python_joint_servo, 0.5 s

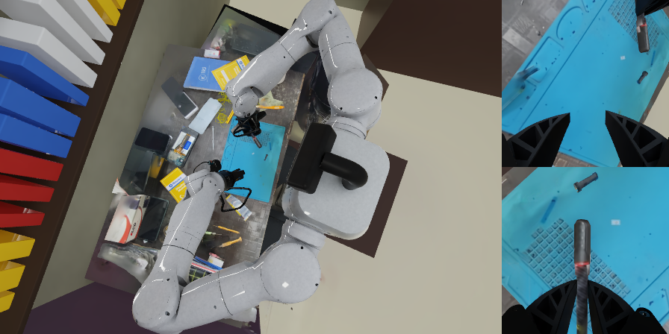R joints -26 -32 -12 -110 -11 -4 64, 255 -166 23, -22 15 -96, 56 83 0, 11. L joints 5 -46 30 -117 -121 40 20, 230 32 71, -20 -37 -91, -64 -65 41, 47. Camera 126 130 1091, 6 -15 -99, -92 -40 0
right.servo_j([-0.458, -0.555, -0.205, -1.917, -0.190, -0.066, 1.125])
right.gripper.move(0.011)
left.servo_j([0.089, -0.806, 0.528, -2.040, -2.110, 0.704, 0.350])
left.gripper.move(0.047)

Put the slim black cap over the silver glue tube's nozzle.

right.servo_j([-0.453, -0.547, -0.203, -1.932, -0.186, -0.061, 1.133])
right.gripper.move(0.031)
left.servo_j([0.055, -0.768, 0.567, -2.148, -2.269, 0.606, 0.619])
left.gripper.move(0.052)
